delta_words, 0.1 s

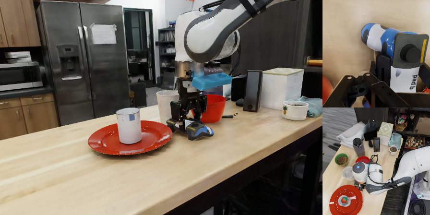R 80 261 652, 0 100 -1, -78 -1 -63, 67. Camera 288, -1 28 96, 100 5 0

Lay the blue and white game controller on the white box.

R close 40
